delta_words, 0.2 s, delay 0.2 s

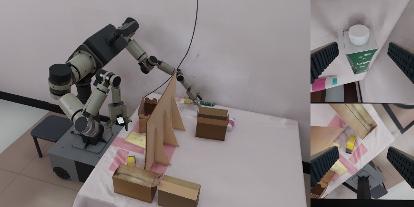R -191 943 1106, -2 100 -1, -90 -2 -44, 76. L 381 1288 1888, 60 80 4, 25 -24 94, 75. Camera 1325, 0 56 83, 100 0 0

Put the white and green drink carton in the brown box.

L right 6 down 3 near 2 tipnear 7 ccw 1 tipleft 1 open 1
